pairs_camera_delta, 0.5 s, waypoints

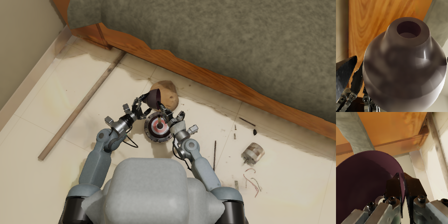R -49 -48 1258, -53 -76 38, -7 49 87, 6. L -85 -62 1219, 66 -63 42, -13 -64 -76, 101. Camera 1484, 0 -33 -94

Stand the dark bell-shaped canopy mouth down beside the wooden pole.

R: position x=+0 y=+0 z=+0 rotation rx=+0.0 ry=-0.1 rz=+0.0 grip=-6 | L: position x=-1 y=+0 z=+0 rotation rx=+0.0 ry=+0.1 rz=+0.4 grip=-37
